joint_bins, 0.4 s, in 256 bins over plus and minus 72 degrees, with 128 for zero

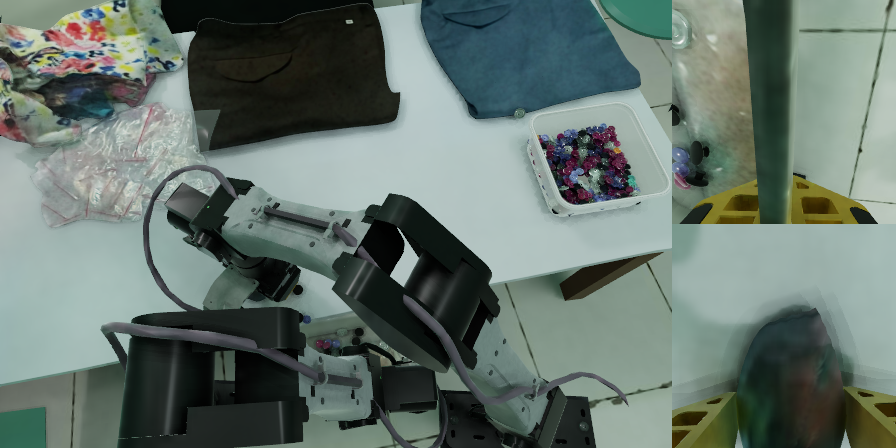R joints 62 127 96 -59 1 -87, 199 145 13, 1 1 -100, 51 86 1, 49. L joints -84 108 37 -21 -6 -7, 45 2 -86, 11 4 -99, -97 -22 -12, 3. Camera -12 -11 709, 40 6 -91, 4 -100 -5

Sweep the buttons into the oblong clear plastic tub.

127 110 101 137 128 130 20 128 128 128 128 128 128 0
